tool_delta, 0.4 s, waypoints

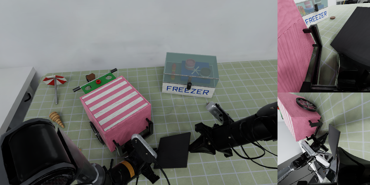R 136 511 224, -69 72 6, 69 69 -23, 0. L 26 596 249, 62 52 59, 62 15 -77, 0. Camera 606, -3 75 66, 100 5 0

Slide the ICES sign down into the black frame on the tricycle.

R494470508524498496500 L498509501496500503500
